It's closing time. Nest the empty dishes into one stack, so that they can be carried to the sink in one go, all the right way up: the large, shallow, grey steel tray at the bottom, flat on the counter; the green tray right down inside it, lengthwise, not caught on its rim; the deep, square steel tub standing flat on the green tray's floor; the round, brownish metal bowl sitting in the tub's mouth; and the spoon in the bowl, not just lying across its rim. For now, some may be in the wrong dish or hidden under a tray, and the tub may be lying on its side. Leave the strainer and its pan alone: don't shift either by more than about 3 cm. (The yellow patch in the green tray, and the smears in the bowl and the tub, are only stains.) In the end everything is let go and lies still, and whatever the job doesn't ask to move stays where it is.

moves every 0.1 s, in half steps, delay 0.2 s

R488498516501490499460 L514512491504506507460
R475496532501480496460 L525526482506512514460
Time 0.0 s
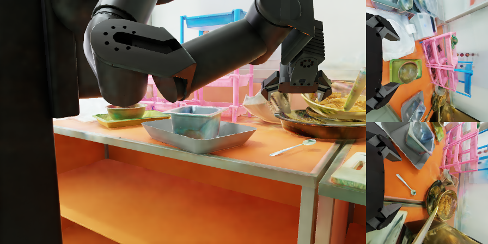C512 R567525432523558578596499473107e476505363 L393493562572557540551497414107e347507477

R457494556503466494460 L547550465510524524460
R444492573504454493463e536474468 L561564456516532529462
R428494581505446491476e546470464 L577578443518540528474
R417500575503444491488 L582586437518544525487e469458437
R408500570503442494500 L586592433515548517500e465454450
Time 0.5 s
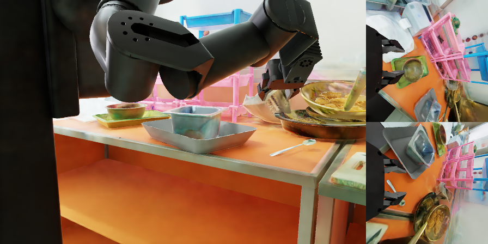C512 R556523447500555584600492505046e482503359 L406504555567566535529520406043e345505468

R404500566504442493500 L583592430512550511500
R401502555503442494500 L576588437508546500500
R395504546501442496500 L574582440507544493500
R396508533501442496500 L553564456504532493500
R393510525501442499500 L539546468501524496500
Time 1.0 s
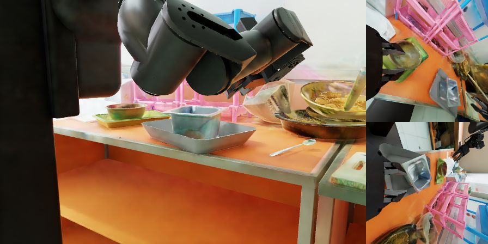C512 R530523463460554575583486554044e495500358 L427525540574565515488536407041e340498460

R398510514499446501500 L519524485501512499500
R404510505497448500500 L507508496
R429508502499460499500
R449506501500472500500
R475504501499486501500
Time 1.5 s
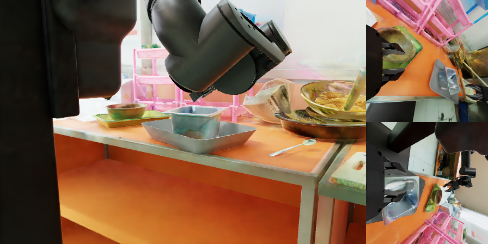C512 R505525466430554547548486587044e508499360 L432530536577564508479537409041e339498462

R492502500e513494501
hold
hold
hold
hold
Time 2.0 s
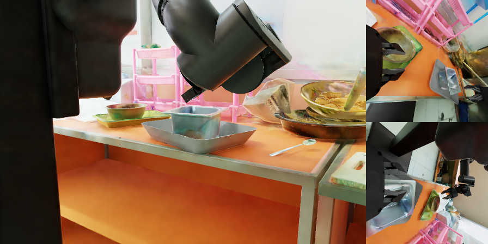C512 R503525466428554544545486588044e511499362 L432531536577564508479537409041e339498463

R496518504498500496500 L507516507500498503500
R495536509497502492500 L513534512502496507500
R492544512497500492500 L517544514502496510500
R490548513496500493500 L519546515502496510500
R492542512 L516540512
R493536510 L513534510
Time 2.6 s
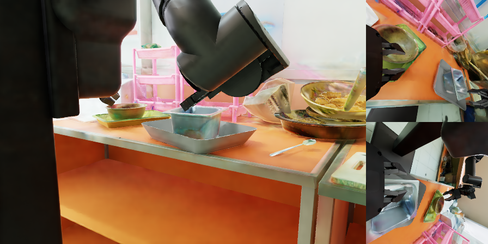C512 R501535468432560543545487588044e511500363 L435540540572569512480537409041e340500466

R497528509 L507528510
R497520506 L506520508
R499510504501500499460 L503510506500500500460
R500502503501500499460 L501502501500500500460
R500498503501500499470 L500500500500500500473
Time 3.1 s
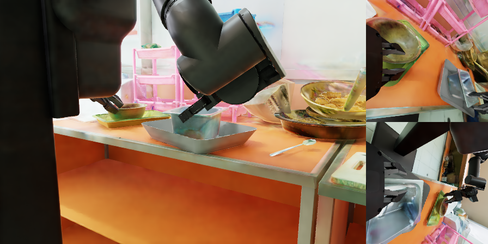C512 R500541469433560543545487589021e511501364 L437545541572569512480537409017e342502469

R500498503500500500489 L500500500500500500493
L500500500500500500494
L500500500500500500494
L500500500500500500494
hold
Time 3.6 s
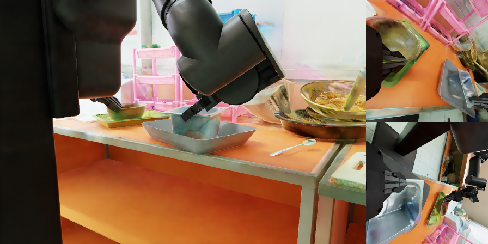C512 R500540469432560543545487589004e512501364 L437545541571569512480536409007e342502470

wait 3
R500476500 L500480500
R500454500 L500460500
R503428500 L510434501501502499494
R504414498 L518422501500504497494
R525414488503504497497 L562440504497512489494
R548422476501510496497 L599468503495518482494
R582444457500520497497 L619486503494524483494
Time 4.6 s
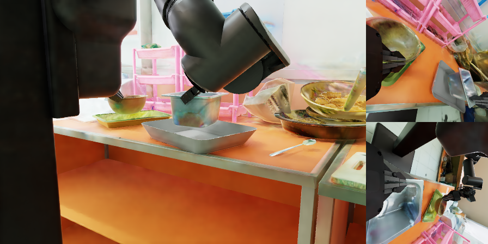C512 R502523469432559544545487588004e512499362 L442533541573567507477535409007e345504475

R603460444500524497497 L625492503495526487494
R616470439499528499497e482468461 L626492504500528492494
R616468439499528499497e494464463 L625490503501530496494
R617470435497528497497 L626488504506532500494
R616468437500526497497 L626488507510530504494
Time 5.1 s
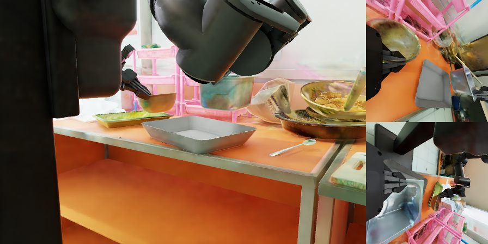C512 R526512455443560556562487578004e509494356 L472533540578561485459532415007e361512497

R609468441501526499497e509466479 L619488506513526507494
R605470445501526499497e518456476 L613486503516524507494
R580480454497518497497 L589486502513518504494
R559484468499512499497 L567486503510514504494
R529490484 L534492502506506503494
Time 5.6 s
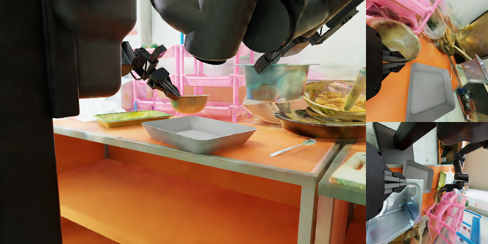C512 R553504441456561567577487562004e511487351 L499533540568569475438536430006e383513516

R513494495e505482491 L514492500
R503496500e505484491 L503496500
L503496500
L503496500
L501496499
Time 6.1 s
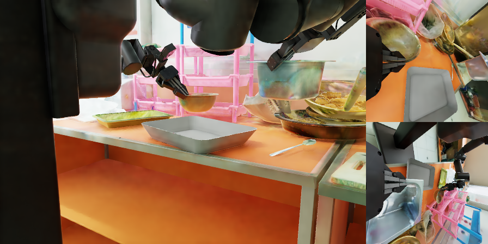C512 R555504439457560567578487561004e512485350 L502532541567570475437537432006e389512519

hold
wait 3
L501516499
L501532499
L500544497501500501494
L498548496
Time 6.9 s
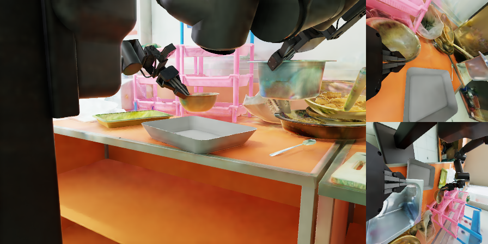C512 R555503439457561567578487561004e512485350 L503534541568569476437538432006e389512518

L500546494
L498546496
L498534496
L497524497
L499512499499502501514
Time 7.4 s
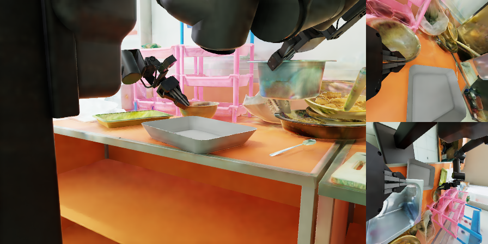C512 R555503439457561567578487561004e512485350 L503544540568570476437538432006e388513516

L499506499499502501512
L500502497500500500509
hold
L500504497
hold
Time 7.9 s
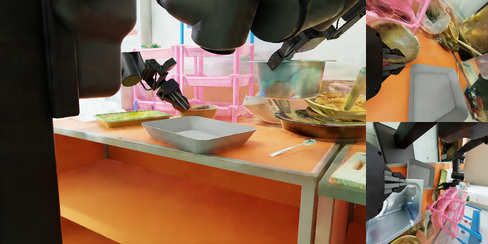C512 R555503439457561567578487561004e512485350 L503545540568570476437538432017e388513516

hold
L490480496
L483458492
L479452491501488496525
L479460488500474492525
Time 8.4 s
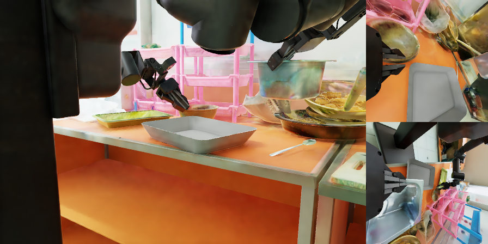C512 R555503439457561567578487561004e512485350 L501542539567570476437537432017e386514513

L478486479498460487516
L480504478498448484500
L465516475495444487500
L456518480497444489500
L442516486500442492500
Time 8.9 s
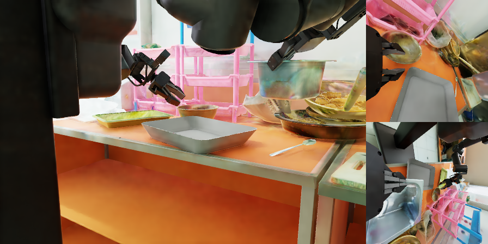C512 R555503439457561567578487561004e512485350 L495537538579561511478545413041e378519494

L432518487500442494500
L421518488499444499500e467492410
L411518489499444501500e470486421
L406512491503448506500
L406516488502450507500
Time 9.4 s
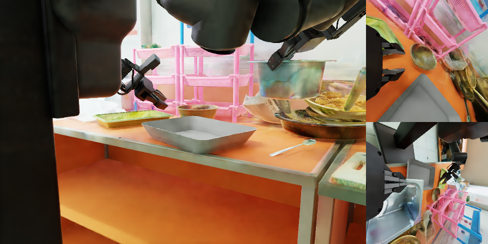C512 R555503439457561567578487561004e512485350 L475540539562557554526549417041e373520471

L428514489500462506500e490488455
L447512488499472504500e491492483
L476500496502488504500
L496502496
L501498501
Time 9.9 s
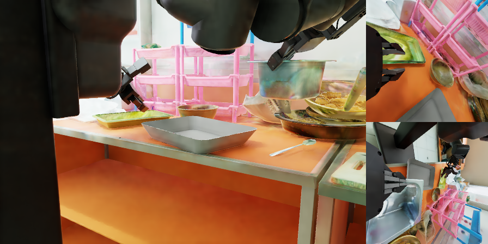C512 R555503439457561567578487561004e512485350 L461542538543559568545551427041e370517461

hold
hold
L497514511499498501500
L496530521496494507500
L494540533496492510500
L497540535497494509500e516512535
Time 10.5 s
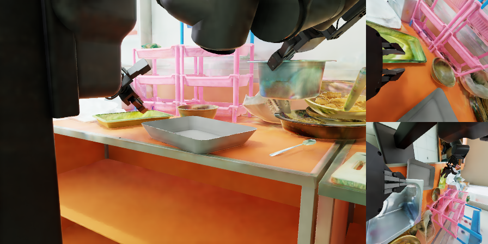C512 R555503439457561567578487561004e512485350 L460547540540562568545552427041e372518462

L494538530497496506500e502506530
L492530528
L492524520
L492522514
L494514506500500500460e492500512
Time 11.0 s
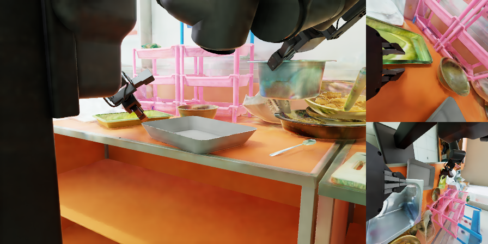C512 R555503439457561567578487561004e512485350 L459554546537564568544552427041e373520467

L496506502500498500460e492500512
L497500503501500501471
L503498500500500500491
hold
hold
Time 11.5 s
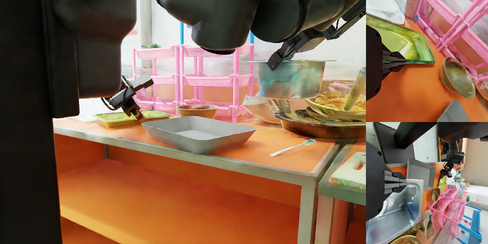C512 R555503439457561567578487561004e512485350 L459556547536564568545552427004e372520468

hold
L500478500
L500456500
L504426496501504499496
L505408491501508499496
L510408457504526493496
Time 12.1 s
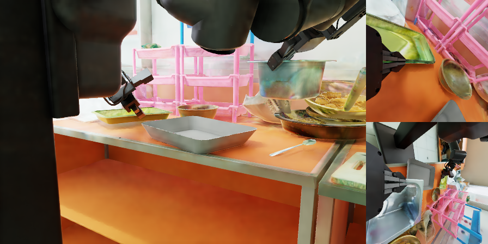C512 R555503439457561567578487561004e512485350 L458549546536565567544551426004e371519472

L515416426505540491496e434476528
L509446395503550494496e412464496
L514464381500556494496
L513480379499556499496
L521484385501556499496e427452507
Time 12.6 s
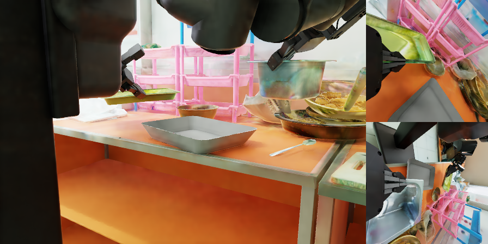C512 R555503439457561567578487561004e512485350 L462529527562560551519552417004e359515481

L530494388500556500496e451464514
L531502392500554503496
L543506397501556501496
L552510403503556503496
L560522408504556504496e552532533
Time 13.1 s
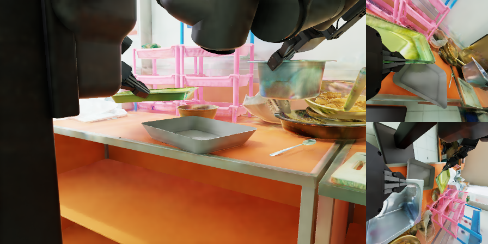C512 R555503439457561567578487561004e512485350 L471527497580559514476552418004e349508486

L572526411504554504496e573542525
L573532423504548504496
L576532432506544503496
L561526453503532503496
L546516466501522501496
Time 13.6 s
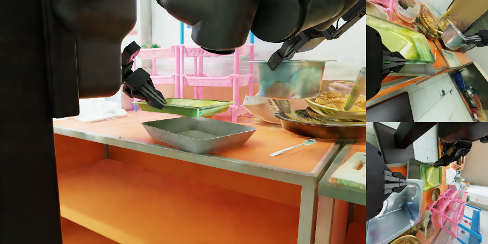C512 R555503439457561567578487561004e512485350 L487535474574563478438551440004e362515494

L525508485503512500496
L510502496
hold
hold
hold
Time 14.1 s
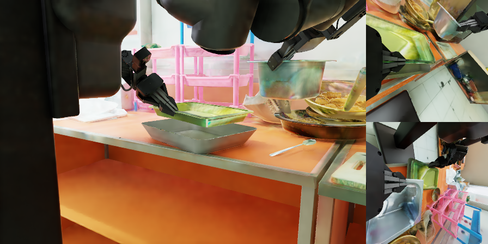C512 R555503439458561567578487561004e512485350 L493537470571564471432552447004e371518497

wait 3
L497518500499498501496
L497536500
L494548503499496501496
Re505472486 L496550504
Re505468483 L494550503
R498504496 L496548504
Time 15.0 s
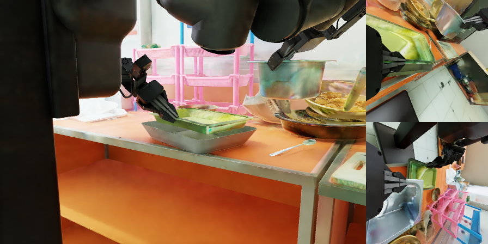C512 R555503439458560568578486561004e512484350 L493546469572564471433551446004e370517496

L497536506
L497526503
Re504476490 L499512504501500501514
Re505472489 L499504504501500501508
R482508510496500502497 L502500504500500500505
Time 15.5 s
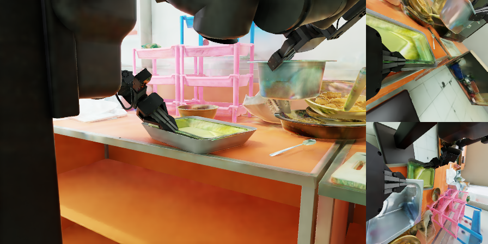C512 R555503440458560568578486561004e513481348 L493553469571564472433551446006e369517496

R465512525494500503497 L502500504
R434524543492498503497 L490482502
R415532554487496505497 L479464496
R394536559489494506497 L475454512501498501528
R390538561492494503497 L474454527503498506528
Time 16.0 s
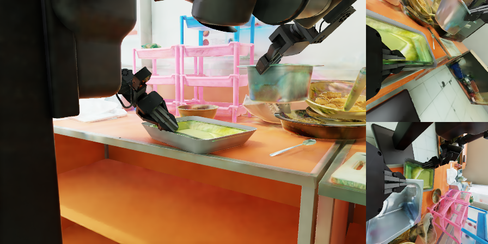C512 R544508447457564564579492561004e513478347 L492548469571564472433551446012e369517498

R384538558496494502497 L489462578507496510518
R384538558 L504470614510496512500
R380538556501496501497 L512474641513496512500
R380538556506498500497 L512472641512496514500
R385536554508498500497 L510474645513494515500e534484557
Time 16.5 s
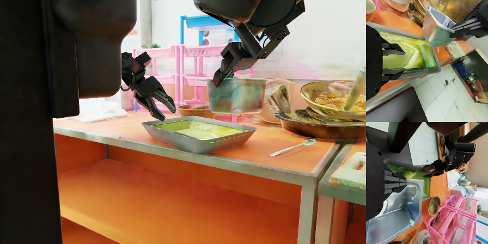C512 R518517463457566561578493562004e516477348 L489540487564572474428546448039e370514506

R391536548510500501497 L513472645513494512500e535482556
R414528534509500503497 L515472641512494511500
R431520523506498503497 L512472641512494514500
R465510511 L509472636512496514500
R482502502 L509472630513496512500
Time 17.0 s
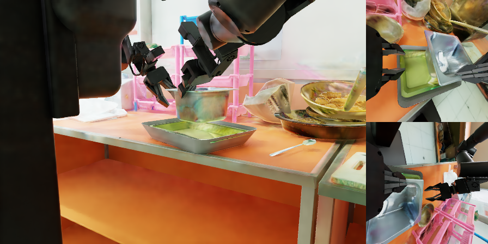C512 R496525475459561567579487560004e522479353 L491535521554582483423539450039e378509520

R496500499 L508478602510496510500
R497500497 L506482575507496507500
R497502497 L501490540
R494502497 L502496516
R496500499
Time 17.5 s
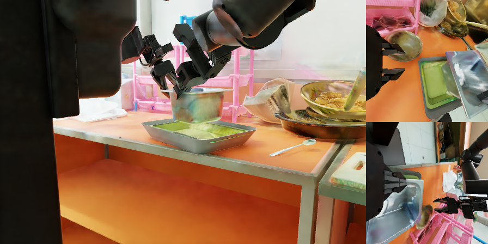C512 R495525475458561567578487561004e523480354 L492530542548587490421537451039e385503530

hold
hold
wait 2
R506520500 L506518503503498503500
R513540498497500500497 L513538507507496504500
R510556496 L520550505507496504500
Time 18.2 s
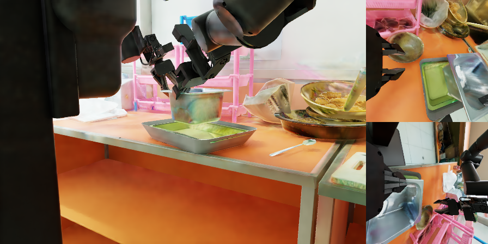C512 R495528475458561567578487561004e524480354 L493533543547588492421537451039e386503530

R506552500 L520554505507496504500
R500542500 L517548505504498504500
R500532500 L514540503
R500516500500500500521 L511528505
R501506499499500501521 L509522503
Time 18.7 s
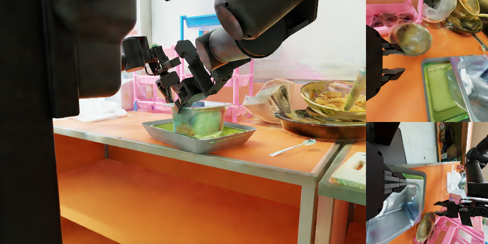C512 R496538475458562566578488561006e524481355 L498544545545589496422537450039e390504529

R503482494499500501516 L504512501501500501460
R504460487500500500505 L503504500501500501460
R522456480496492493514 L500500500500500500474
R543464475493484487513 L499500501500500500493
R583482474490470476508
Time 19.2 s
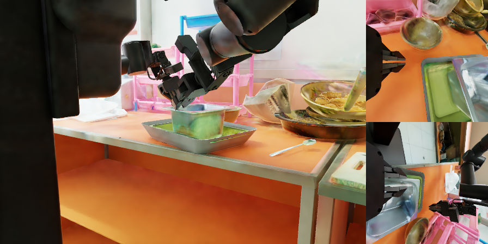C512 R497530473456562565576488564028e526478355 L499546545544590497421537451000e391505528

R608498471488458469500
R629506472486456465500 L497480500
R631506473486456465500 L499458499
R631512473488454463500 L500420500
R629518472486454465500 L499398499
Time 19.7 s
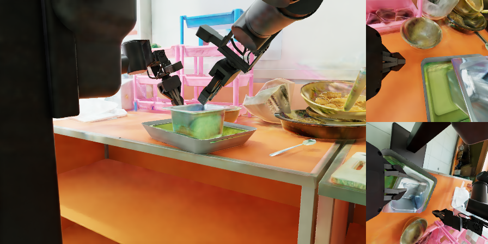C512 R524528465454580538537479590035e540463362 L498541544543590496421536450000e392503530

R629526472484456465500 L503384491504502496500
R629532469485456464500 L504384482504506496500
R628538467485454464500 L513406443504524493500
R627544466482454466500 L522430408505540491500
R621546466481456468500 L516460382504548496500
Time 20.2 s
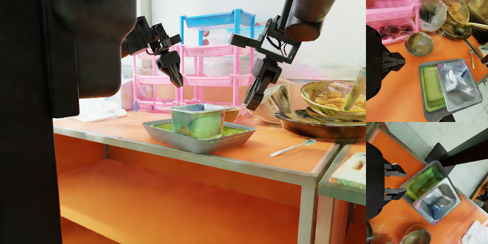C512 R553534459470594515493482598035e552448378 L498518539545589494418538457000e395499534

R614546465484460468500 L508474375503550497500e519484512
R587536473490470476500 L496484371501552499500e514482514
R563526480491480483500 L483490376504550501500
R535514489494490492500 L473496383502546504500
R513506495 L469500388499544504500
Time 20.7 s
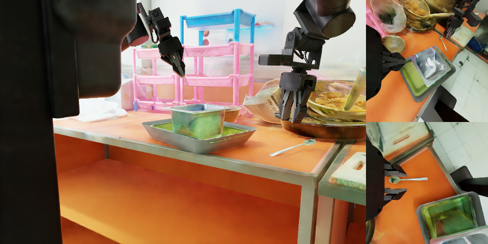C512 R577543452491600498458498591035e559438396 L498512508539589477408540497000e399497536

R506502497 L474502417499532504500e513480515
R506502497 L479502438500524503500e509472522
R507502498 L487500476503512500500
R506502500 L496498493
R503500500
